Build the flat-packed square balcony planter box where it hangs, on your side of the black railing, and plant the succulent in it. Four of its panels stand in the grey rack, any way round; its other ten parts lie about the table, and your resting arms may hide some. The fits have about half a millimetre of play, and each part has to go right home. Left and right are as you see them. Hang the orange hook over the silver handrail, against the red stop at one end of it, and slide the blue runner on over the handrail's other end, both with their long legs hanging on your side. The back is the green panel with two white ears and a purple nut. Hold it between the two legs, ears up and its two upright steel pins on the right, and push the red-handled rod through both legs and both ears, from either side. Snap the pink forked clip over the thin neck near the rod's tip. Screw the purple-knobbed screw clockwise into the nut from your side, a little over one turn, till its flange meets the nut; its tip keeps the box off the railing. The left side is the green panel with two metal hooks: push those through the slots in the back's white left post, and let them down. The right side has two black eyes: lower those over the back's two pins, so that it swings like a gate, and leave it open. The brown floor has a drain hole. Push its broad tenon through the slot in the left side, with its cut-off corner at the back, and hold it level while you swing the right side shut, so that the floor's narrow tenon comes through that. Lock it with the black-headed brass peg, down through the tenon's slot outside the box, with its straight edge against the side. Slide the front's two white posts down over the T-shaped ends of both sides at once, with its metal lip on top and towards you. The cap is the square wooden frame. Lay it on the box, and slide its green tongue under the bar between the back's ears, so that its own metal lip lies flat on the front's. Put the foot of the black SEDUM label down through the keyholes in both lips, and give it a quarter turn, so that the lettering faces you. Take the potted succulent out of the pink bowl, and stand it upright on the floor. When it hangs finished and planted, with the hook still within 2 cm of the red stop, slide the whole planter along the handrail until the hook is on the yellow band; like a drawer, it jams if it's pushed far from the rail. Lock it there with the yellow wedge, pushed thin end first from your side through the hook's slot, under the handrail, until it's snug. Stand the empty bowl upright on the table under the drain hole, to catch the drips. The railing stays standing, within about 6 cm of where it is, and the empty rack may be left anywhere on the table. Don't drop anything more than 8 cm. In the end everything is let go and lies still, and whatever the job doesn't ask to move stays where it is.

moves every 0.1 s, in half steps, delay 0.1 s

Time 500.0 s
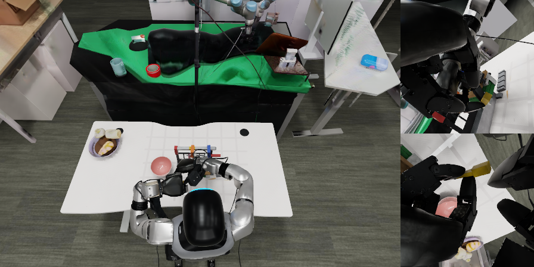C555 R480736349491586450400494508005e544702339 L476724341501584554402490517027e440725300

L516510482497510495500
L516510482497510495500e497502486
L510510483495508495500e493500487
L505510487493504496500
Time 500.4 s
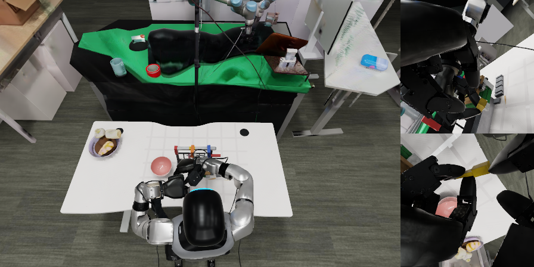C555 R480736349491586450400494508005e544702339 L478725339504583555403490522027e441725300

L504506491493502496500
L502506491493500496500
L502506491493500496500
L502506491493500496500
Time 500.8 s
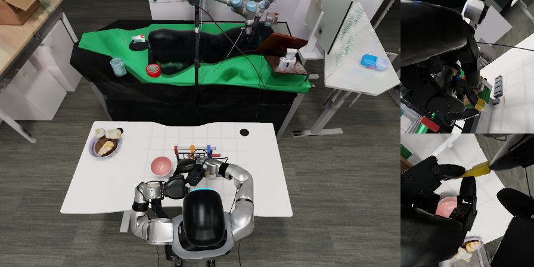C555 R480736349491586450400494508005e544702339 L478725339505584555403491523027e440725299

L503504493495502497500
L503502493
L501502496
hold
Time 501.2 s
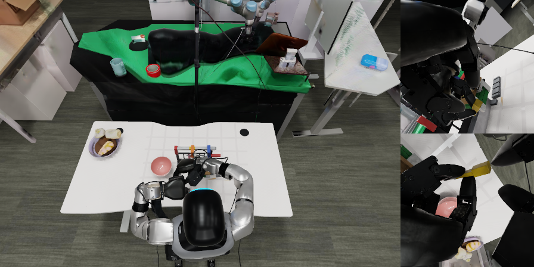C555 R480736349491586450400494508005e544702339 L478726338506584553403492523027e440725299

hold
hold
L503510505499496502500
L505520513499492504500
L503520514499492506500
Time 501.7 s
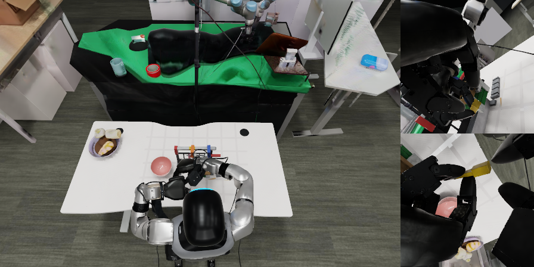C555 R480736349491586450400494508005e544702339 L479726338506585553403493523027e441726298

L498512509501496504500
L497506503
hold
hold
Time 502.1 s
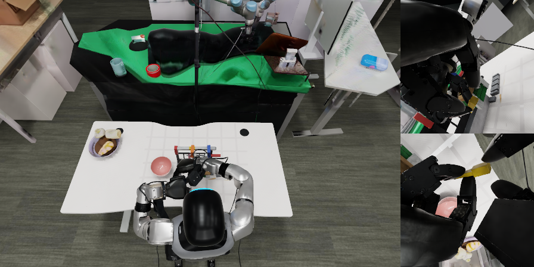C555 R480736349491586450400494508005e544702339 L479728339504585552403491521027e442727299

hold
hold
hold
hold
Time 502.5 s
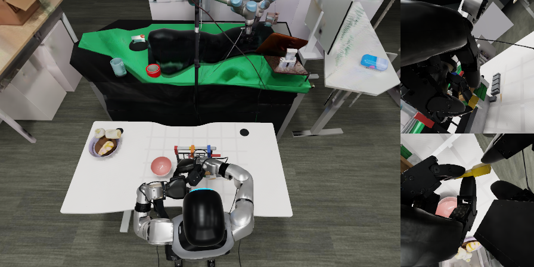C555 R480736349491586450400494508005e545702339 L479728340503585553403491521027e442727298

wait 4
R502474510503508512499 L486492483500500500506
R503446520505516523499 L471484466500500500506
R502428524507520531499 L472474467495498489500
R496424519506520536499 L481466480494496473500
R497428521504522536499 L490468500489494463500
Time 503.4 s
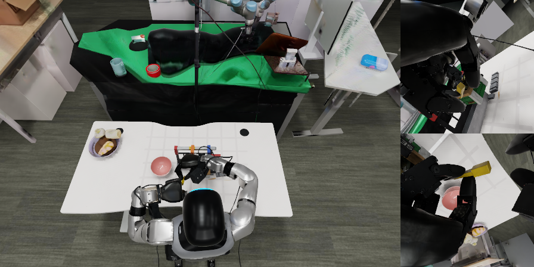C555 R482728353476586455403482517005e550700339 L475726335505586551402494520027e439725294

R499430523505522538499 L494474512487492460500
R500432525507522537499 L498476517484490458500
R500434525506522536499 L498476519484490458500
R500438525506522536499 L498476519486490458500
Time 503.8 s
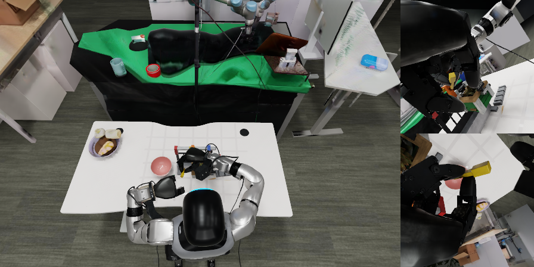C555 R483717357453580464412462529005e555699337 L473723337522587545403518514027e438726293

R500442527506524536499 L498476519486492458500
R502446526509524537499 L498474519486492458500
R502450526508524535499 L499476521486492458500
R504454528508522535499 L499474521486492458500
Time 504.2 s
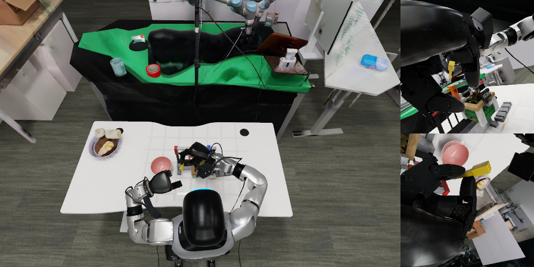C555 R484709362433570475427443538005e558700335 L473720340541583539410542506027e440727293

R504456528508522535499 L498474519486492458500e502502500
R505460530508524535499 L498474519486492458500
R504462526510522535499 L500476518484492458500
R502476516507514523499 L500478516484492458500
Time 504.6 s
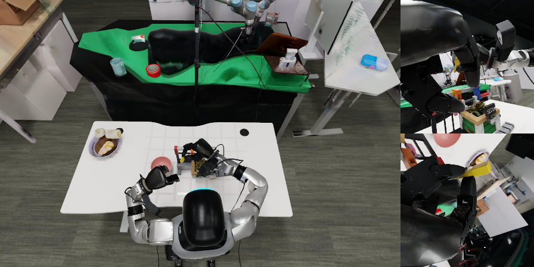C555 R485702367415552490450427546005e559703334 L472716344561572534425566495027e441728293

R499486506507506511499 L501478514484492458500
R499494502 L501478514486492458500
R498496499 L500476516486494458500
L500476516485494460500
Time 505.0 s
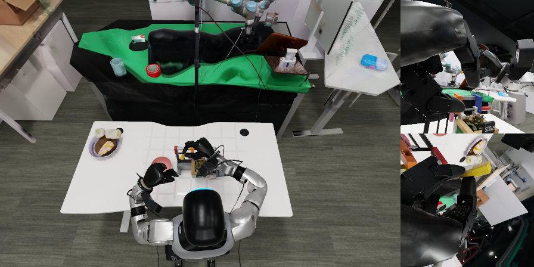C555 R486700368413549494454424547005e559704334 L472713346574559532442580485027e444730293

L500478516485494460500
L502478516485492460500
L502476516487492460500
L502476516487494460500
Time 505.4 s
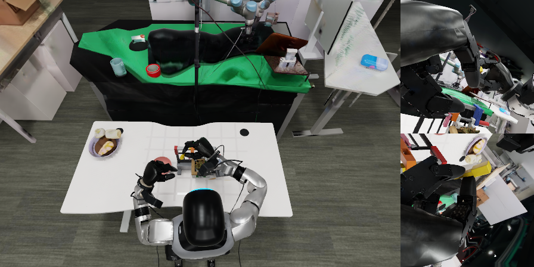C555 R486700368413549494454424546005e559704334 L472711350585543532465590473027e447732292

L502476516487494460500
L504476516487494462500
L503476514487494462500
L505476513487494462500
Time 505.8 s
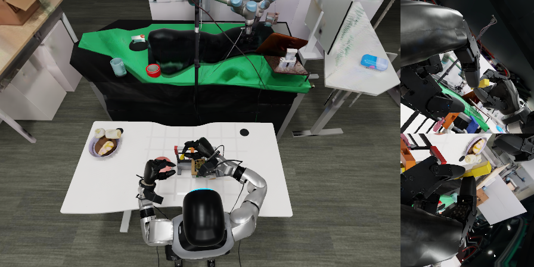C555 R485700368413549494454424546005e559704334 L471708353591523535490593464027e452734292

L505476513487494462500
L506482509492498475500
L508484506493498479500
L508484506493498479500
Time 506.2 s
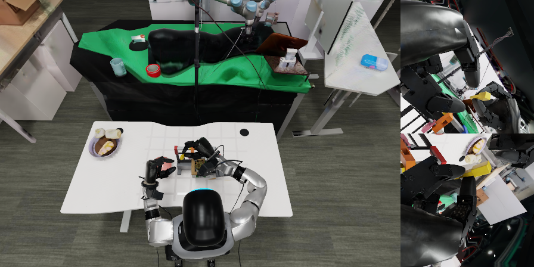C555 R485700368413549494454424546005e559704334 L471705356592507538511590457027e457736291

L510482506493498477500
L510482506493500477500
L510482508493500477500
L510482508493498477500
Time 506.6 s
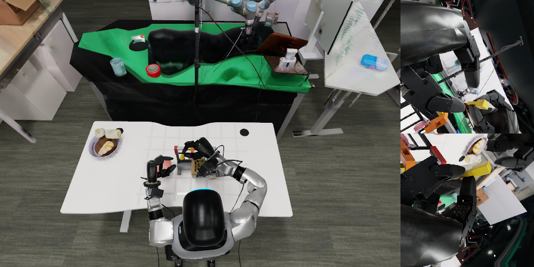C555 R485700368413549494454424546005e559704334 L471703358591494542528583452027e461736291

L509486504496500484500
L512490499501502494500
L511492495
L511492495
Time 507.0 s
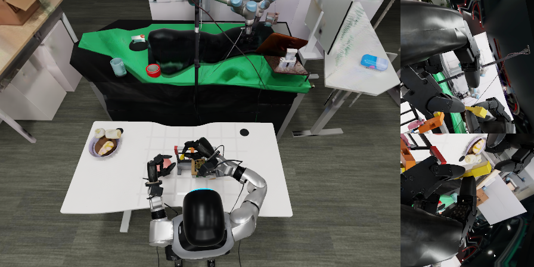C555 R485700368413549494454424546005e559704334 L470702359589488544535580451027e463737291

L511494495
L511494495
L509494496
L507496496
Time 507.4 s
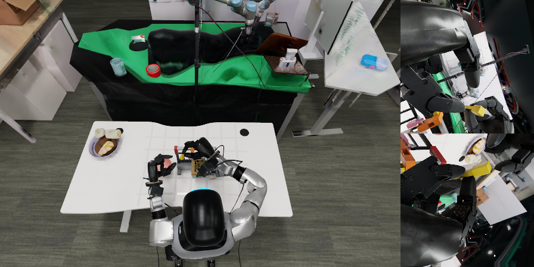C555 R485700368413549494454424546005e559704334 L471702358589488543535580451027e463737291

L504498499
hold
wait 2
L513498505500498500500
L525498511500496498500
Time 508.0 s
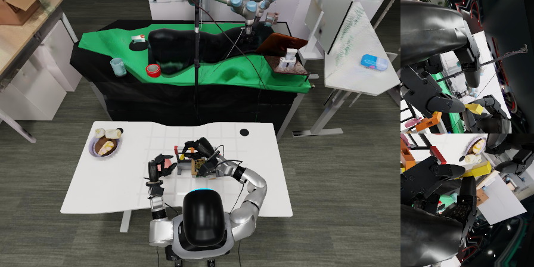C555 R485700368413549494454424546005e559704334 L472702358590488543534580451027e463737291

L532496513
Re500500500 L520496508e505500503
L518496506500498502500
L513496505
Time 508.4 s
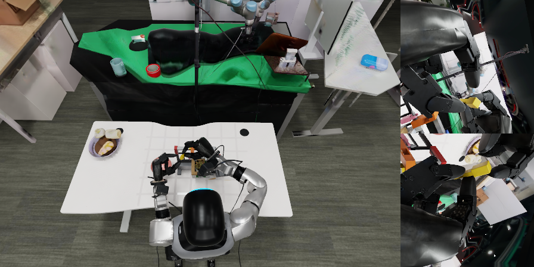C555 R485700368413549494454424546005e559704334 L476701360589487544536580451027e465737292

L516496507
Re500500500 L511496504e497500503
L512496506
L512496506
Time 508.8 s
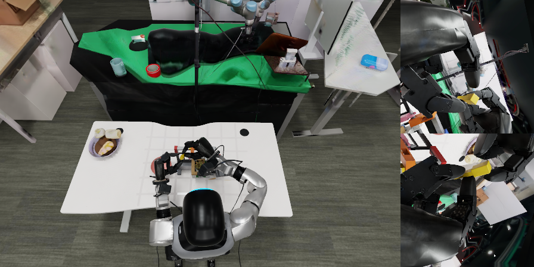C555 R485700368413549494454424546005e559704334 L478701361589488545536580452027e466737292

L514496507
L516498509
Re500500500 L512500507e499500504
L510500506
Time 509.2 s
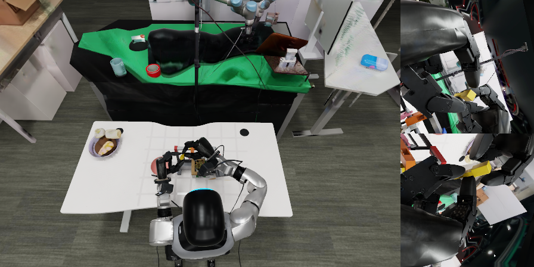C555 R485700368413549494454424546005e559704334 L480700361589488545535580452027e466737293

L507500504
L503498503
hold
hold
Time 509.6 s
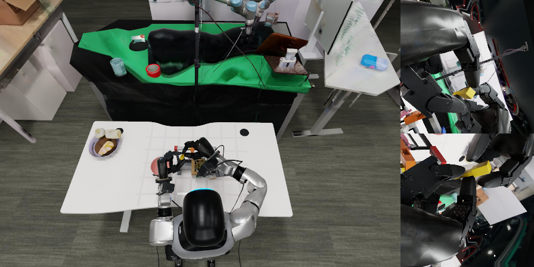C555 R485700368413549494454424546005e559704334 L481701362589488545535580452027e465737294

hold
L502500501500498498472
L502500501500498498472
L500500500500500500483
L498500500500500500494
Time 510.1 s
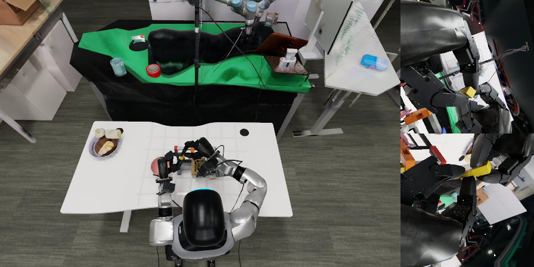C555 R485700368413548494455423545005e559704334 L481701362588488545535580452010e465737294

L500500500500500500494
L500500500500500500494
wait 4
R500500500500500500522
R500502500500500500522
R500500500500500500515
R500500502500500500511
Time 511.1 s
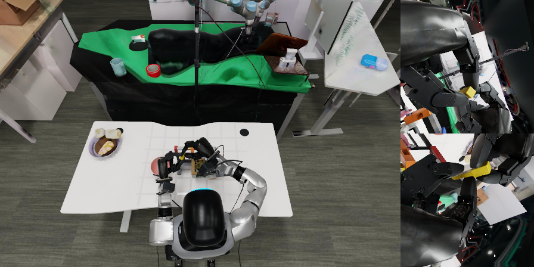C555 R485700368413549494454424545011e559704334 L481701362588488545535580452010e465737294

R500500502500500500508
R500500502500500500507
R500500502500502500506
R500500500500500500505
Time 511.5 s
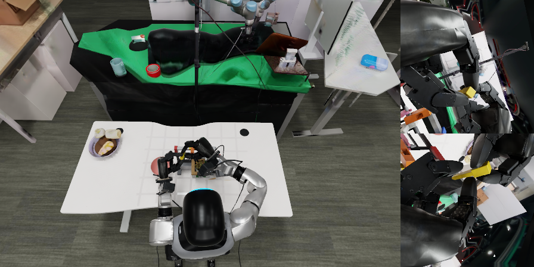C555 R486700368413549494454424545015e559704334 L481701362588488545535580452010e465737294

R513492501500500500505
R525486502500500500505
R521486501500500500505
R518486498499500502505
R518488500499500502505
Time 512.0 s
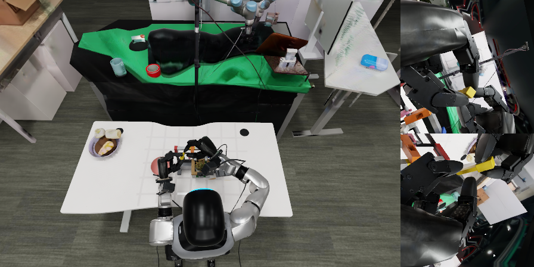C555 R489699369413550495453424545015e561703333 L481701362588488545535580452010e465737294

R523486501499500502505
R518488500499498502505
R516490500499498502505
R516490500499500502505
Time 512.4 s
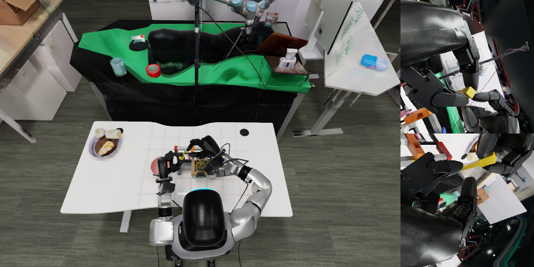C555 R492697369413550495453424545015e563702332 L481701362588488545535580452010e465737294

R519490502499502502505
R515492503498500500505
R508494500499498502505
R504496501499500502505
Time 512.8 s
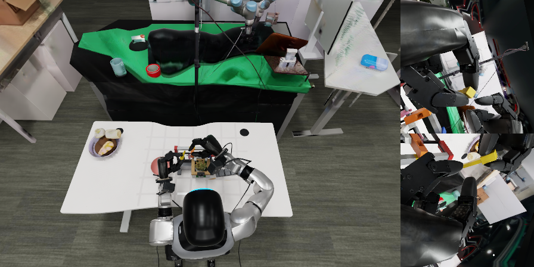C555 R494696369413550494453424544016e565702331 L481701362588488545535580452010e465737294

R505496503499502502505
R505496503498502500505
R505496503498502500505
R502498501498502500505
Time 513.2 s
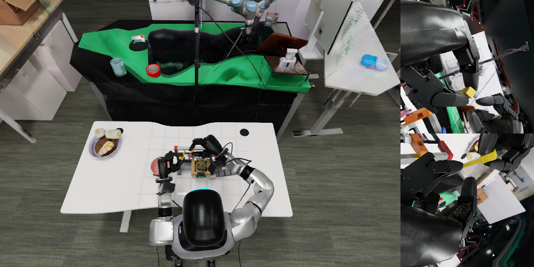C555 R494696369413549494454423545016e565701331 L481701362588488545535580452010e465737294

R500498500498500500505
R500500500500500500505
R500500502500500500505
R500500500500500500505
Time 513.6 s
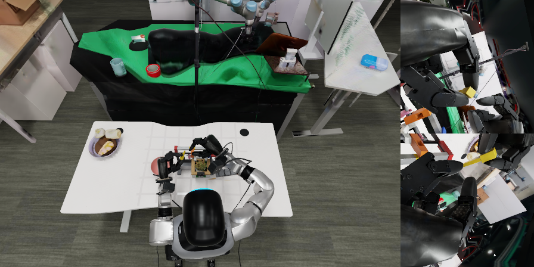C555 R494696369413549494454424545016e565702330 L481701362588488545535580452010e465737294

R525518502507508504505 L498502499502502510494
R548534505516516507505 L497504497505502519494
R554538504520518506505 L497506497506504525494
R553536500522518507505 L495506497506502527494
R560538502523520509505 L493508497507502529494
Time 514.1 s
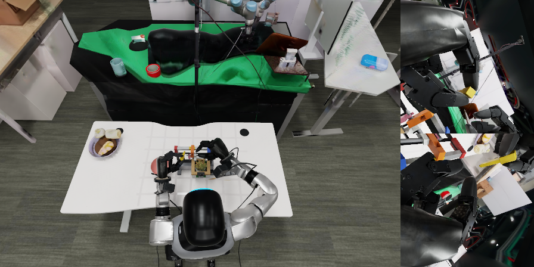C555 R502701370411545506462419545016e569704326 L481701362590496543526585453010e462736294

R556538501522518507505 L493508497506502525494
R556538503522518507505 L493508497506504527494
R561540504522520507505 L495510497507504529494
R554538502518518506505 L493508497508502525494
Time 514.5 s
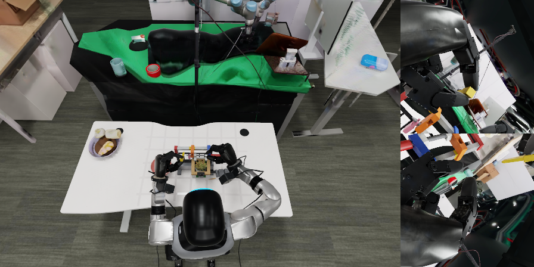C555 R513709370410539522472412539016e572708321 L481702361591510540510589456010e457735295

R531520499511510504505 L494510499508502527494
R510508498506502501505 L494512499510502533494
R501504498502498500505 L494514499509504539494
R500506498500500498505 L494514499509504541494
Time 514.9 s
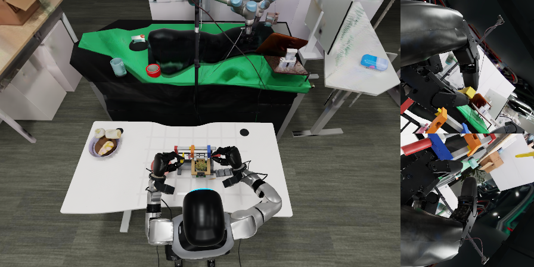C555 R518712370411535531476409535016e573710319 L481704360589525539491592461010e453733297

R497504497500498498505 L492516502511504539494
R497504497500498498505 L493516504511502539494
R499506496500498498505 L495518503511502539494
R500504498500500500505 L495518503511502539494
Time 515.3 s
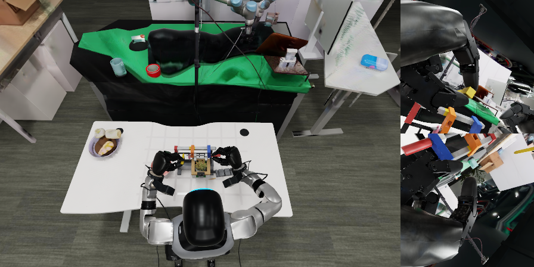C555 R518712370411535530476409534016e573710319 L481706360582543538467589468010e448730299

R500504498500500500505 L497520505509504539494
R500504500498500500505 L497520505509504539494
R500504498498500500505 L497520507509502539494
R500502500498500500505 L498520509511502539494
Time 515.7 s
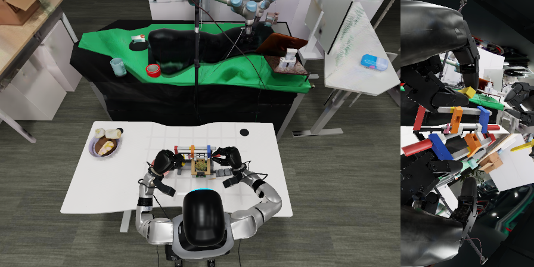C555 R518712370411535530476409534016e573710319 L481709361571560538446580475010e444727302

R500500500500500500505 L498520511511502540494
R500500500500500500505 L498522511509502541494
R500500500500500500505 L499524513509502539494
R500498500500500500505 L499524513511502539494
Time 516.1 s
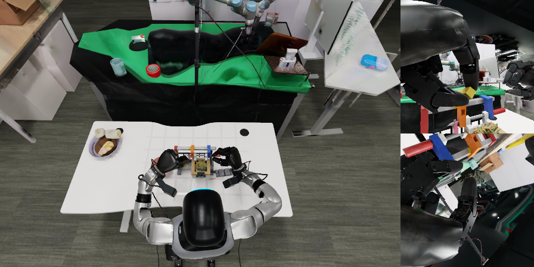C555 R518712370411535530475409534016e573710319 L483713361556573540426565483010e442724305

R500500500500500500505 L499524515511500539494
R500500500500500500505 L501522514511500539494
R500498500500500500505 L503522514511502539494
R500500500500500500505 L503522514511502539494
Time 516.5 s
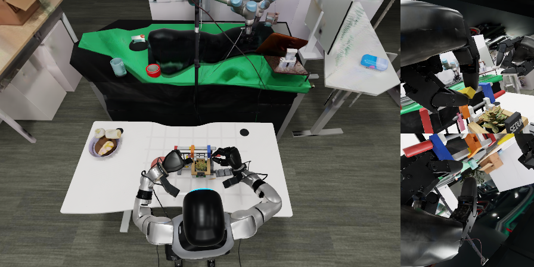C555 R518712370411535530475409534016e573710319 L485717363538582543412546490010e442722308

R500500500500500500505 L506524515511502539494
R500500500500500500505 L506524517511502539494
R500500500500500500505 L506522517512502536494
R500500500500500500505 L504520518511502530494
